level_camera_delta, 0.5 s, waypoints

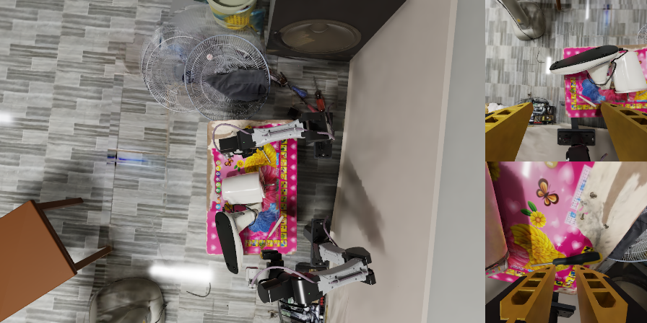R 16 1431 125, 2 100 1, -35 0 94, 25. L 71 1219 -337, -45 90 0, 3 1 100, 94. Camera 1529, 0 100 4, 100 0 0

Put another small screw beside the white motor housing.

R437553513500524503501 L500500500500500500500
